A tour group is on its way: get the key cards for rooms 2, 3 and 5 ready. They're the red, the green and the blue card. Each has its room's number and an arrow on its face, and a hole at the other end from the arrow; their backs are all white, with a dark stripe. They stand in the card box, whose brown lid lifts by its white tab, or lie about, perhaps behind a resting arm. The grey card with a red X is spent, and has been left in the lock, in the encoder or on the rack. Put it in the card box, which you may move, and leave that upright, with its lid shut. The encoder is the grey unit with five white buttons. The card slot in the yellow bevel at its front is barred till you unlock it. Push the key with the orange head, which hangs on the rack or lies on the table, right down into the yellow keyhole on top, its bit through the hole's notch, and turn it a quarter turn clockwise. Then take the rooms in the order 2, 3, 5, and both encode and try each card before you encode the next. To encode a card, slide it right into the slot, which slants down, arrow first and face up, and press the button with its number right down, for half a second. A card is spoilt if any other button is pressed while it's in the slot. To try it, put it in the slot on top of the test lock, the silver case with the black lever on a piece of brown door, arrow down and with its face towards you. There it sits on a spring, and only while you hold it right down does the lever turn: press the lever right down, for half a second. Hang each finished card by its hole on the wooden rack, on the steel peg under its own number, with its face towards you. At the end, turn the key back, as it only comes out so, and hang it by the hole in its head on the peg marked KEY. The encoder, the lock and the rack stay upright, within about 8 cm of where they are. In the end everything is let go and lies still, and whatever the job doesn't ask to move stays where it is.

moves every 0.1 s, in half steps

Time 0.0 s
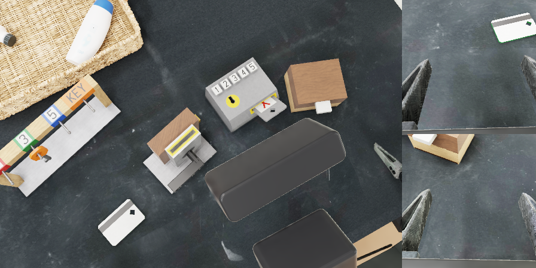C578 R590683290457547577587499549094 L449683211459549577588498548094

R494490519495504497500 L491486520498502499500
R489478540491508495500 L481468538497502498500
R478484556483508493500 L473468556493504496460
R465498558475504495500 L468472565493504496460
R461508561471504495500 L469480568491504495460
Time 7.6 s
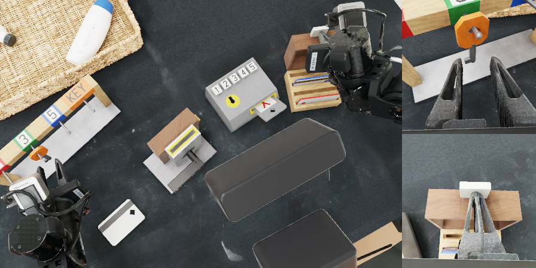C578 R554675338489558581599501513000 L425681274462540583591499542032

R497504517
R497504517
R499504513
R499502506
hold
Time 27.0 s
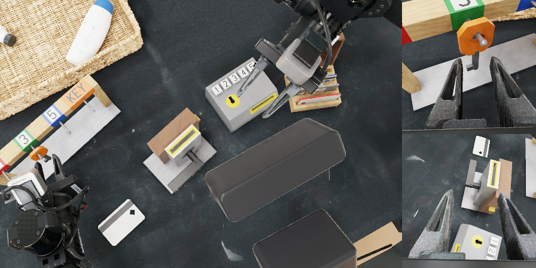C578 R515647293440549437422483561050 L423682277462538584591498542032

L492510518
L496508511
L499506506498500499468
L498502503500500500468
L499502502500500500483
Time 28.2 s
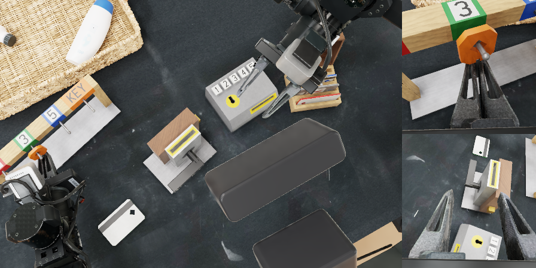C578 R515647293440549437422483561050 L422682278461538584591498542007

L519498486
L518494487
L517494486
L518494487
L512494491
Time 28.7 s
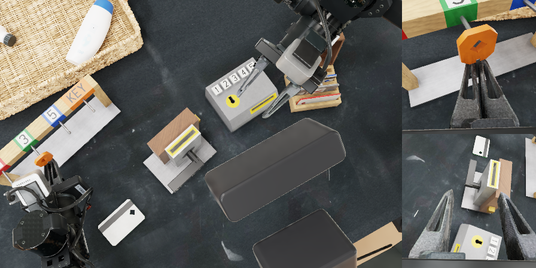C578 R515647293440549437422483561050 L425682275461539584590498543007

L511494492
L512492491
L514492487
L510492490
L507494495
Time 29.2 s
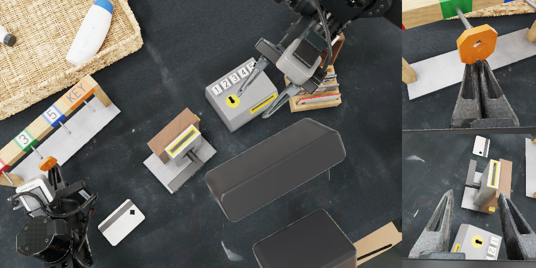C578 R515647293440549437422483561050 L427682273462539584591498542007

L505494498
L504494497
L504494497
L503494499
hold
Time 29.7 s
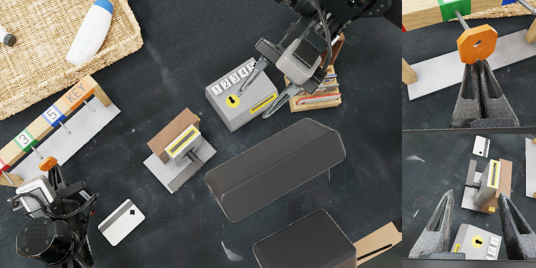C578 R515647293440549437422483561050 L427681273462539584591498542007

hold
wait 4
L516496504499508502494
L534490510498518503494
L553476511498528503494
L563466510496534503494
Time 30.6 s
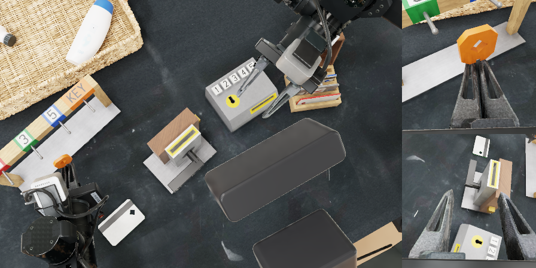C578 R515647293440549437422483561050 L436680274474542587596501528007

L543466508501524503494
L543462510502524501494
L557466513496532503494
L542470512499522502494
L541466516503522502494
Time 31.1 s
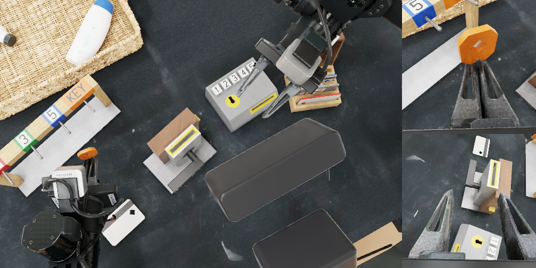C578 R515647293440549437422483561050 L448673277494543590600503505007

L556470520498532503494
L541476516499524502494
L539474520502522501494
L555476524501532503494
L544480520499524502494
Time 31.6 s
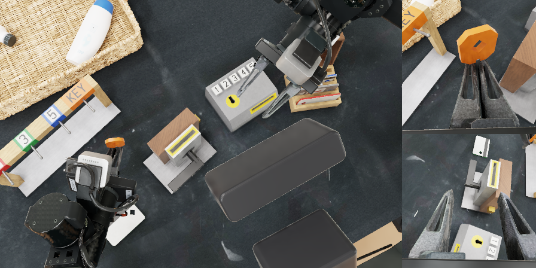C578 R515647293440549437422483561050 L460667281515544589598506480007

L545484518499522502494
L560486520499532502494
L548490517500526500494
L547490515499524502494
L564490513499530502494
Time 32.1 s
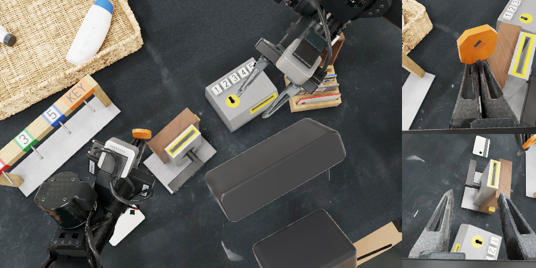C578 R515647293440549437422483561050 L473663284534544583590509458007

L550490512500524500494
L551494510502524501494
L566492509502530501494
L555494508500526500494
L555498512502524501494
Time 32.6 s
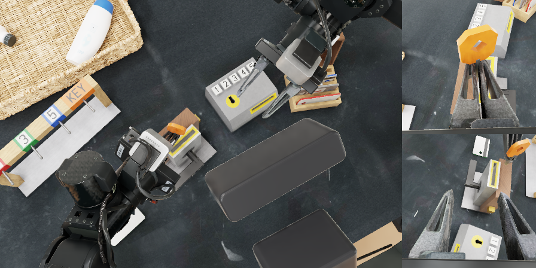C578 R515647293440549437422483561050 L486660285551543574579511439007

L566496516504528500494
L565500516503526499494
L559504517500522500494
L557504516502522501494
L555504517503520499494
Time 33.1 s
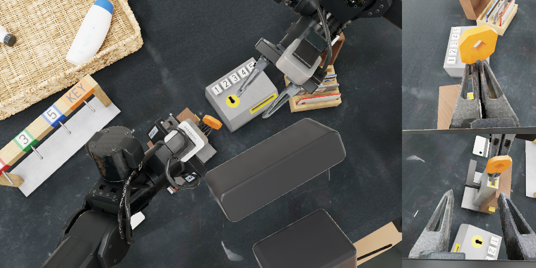C578 R515647293440549437422483561050 L501658288566540564564514425007

L545508514500516500494
L533506511500512500494
L527504508500510500494
L524502506500508500494
L522500505501508498494
